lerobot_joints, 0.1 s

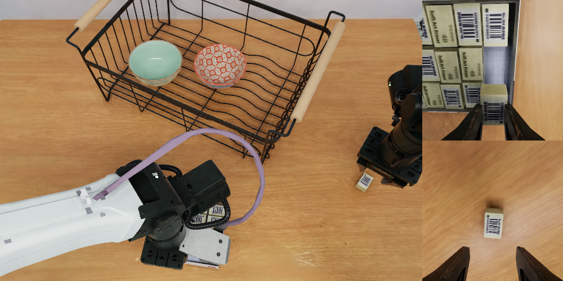R joints -3 95 63 -54 1 32, 299 -321 64, 6 -1 -100, -57 -82 -3, 41. L joints -57 97 63 -53 0 43, 165 55 55, 2 -3 -100, -99 17 -3, 19. Camera 0 -9 721, 49 0 -87, 0 -100 0
{"right_j1.pos": -2.6, "right_j2.pos": 94.7, "right_j3.pos": 63.0, "right_j4.pos": -54.1, "right_j5.pos": 0.5, "right_j6.pos": 31.6, "right_grip.pos": 44, "left_j1.pos": -56.6, "left_j2.pos": 97.1, "left_j3.pos": 62.8, "left_j4.pos": -53.1, "left_j5.pos": -0.1, "left_j6.pos": 42.9, "left_grip.pos": 21}

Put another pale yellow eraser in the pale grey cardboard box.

{"right_j1.pos": -3.3, "right_j2.pos": 98.0, "right_j3.pos": 62.5, "right_j4.pos": -50.3, "right_j5.pos": 0.1, "right_j6.pos": 34.8, "right_grip.pos": 43, "left_j1.pos": -56.8, "left_j2.pos": 97.3, "left_j3.pos": 62.0, "left_j4.pos": -52.5, "left_j5.pos": -0.1, "left_j6.pos": 42.3, "left_grip.pos": 13}
